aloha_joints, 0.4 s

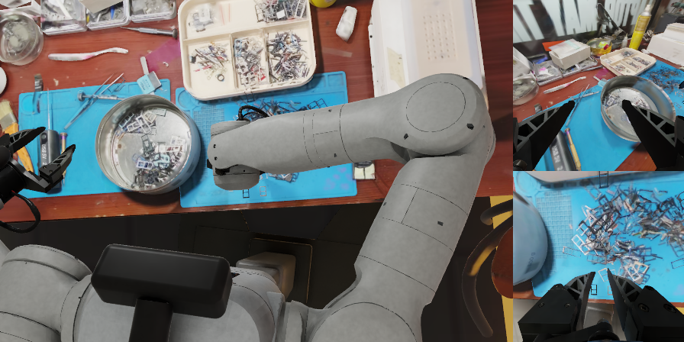R joints -6 -71 -28 -115 158 -4 -62, 253 23 49, 6 8 -99, 14 -99 -7, 27. L joints 124 -80 -153 -121 2 30 -83, 252 400 176, 74 -31 -59, -38 -92 1, 82. Camera 135 -145 1019, 11 15 -98, 11 -98 -14
[2.158, -1.399, -2.670, -2.117, 0.041, 0.516, -1.450, 1.00, -0.097, -1.232, -0.491, -2.012, 2.754, -0.063, -1.086, 0.33]

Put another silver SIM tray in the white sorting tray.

[2.158, -1.399, -2.670, -2.117, 0.041, 0.516, -1.450, 1.00, -0.042, -1.282, -0.599, -2.112, 2.862, -0.192, -1.085, 0.32]
